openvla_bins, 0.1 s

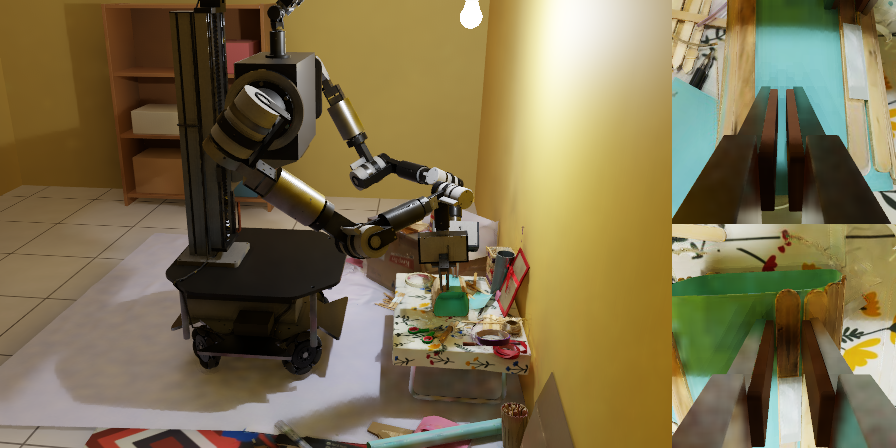R 320 182 1892, 9 94 33, -99 4 14, 11. L 363 151 1954, -6 94 -34, -100 -4 9, 3. Base. Camera 914, 0 -94 -34

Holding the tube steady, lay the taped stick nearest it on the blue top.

127 128 128 128 124 127 43 128 128 128 128 128 128 10 128 128 128
